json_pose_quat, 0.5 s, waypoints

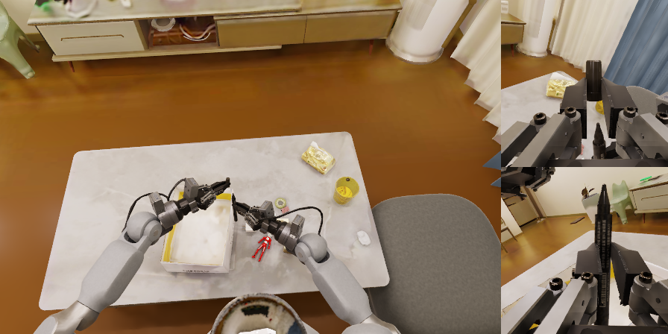R 485 43 252, 59 81 -3, 74 -56 -38, 13. L 524 65 341, 48 -87 -9, -81 -48 34, 15. Camera 28 0 1331, 49 -2 -87, -7 -100 -2
{"right": {"position": [0.485, 0.043, 0.252], "rotation": [0.429, -0.690, -0.195, -0.550], "gripper": 0.013}, "left": {"position": [0.524, 0.065, 0.341], "rotation": [0.439, 0.691, -0.260, 0.512], "gripper": 0.015}}

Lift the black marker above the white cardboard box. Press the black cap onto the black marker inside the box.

{"right": {"position": [0.478, 0.058, 0.264], "rotation": [0.441, -0.675, -0.169, -0.566], "gripper": 0.000}, "left": {"position": [0.519, 0.059, 0.343], "rotation": [0.449, 0.679, -0.233, 0.532], "gripper": 0.000}}
